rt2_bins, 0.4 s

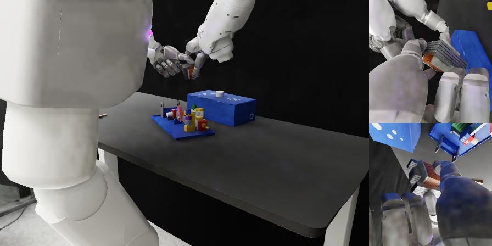R 462 1 198, 38 33 -87, -56 -67 -50, 46, tips -46 -72 198, -43 -126 198, -19 -80 97, 0 -82 92, 20 -87 81. L 452 10 196, 6 -95 -32, 51 30 -81, 59, tips -50 68 199, -49 137 200, -17 78 100, 1 80 93, 21 82 84. Camera -416 -699 347, 73 62 -30, 65 -76 0

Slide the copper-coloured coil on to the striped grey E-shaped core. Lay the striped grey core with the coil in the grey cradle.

0 123 124 139 128 128 128 125 128 128 128 128 128 128 128 128 128 128 128 128 128 128 128 128 128 128 128 128 128 214 128 128 128 128 128 128 128 128 128 128 128 128 128 128 128
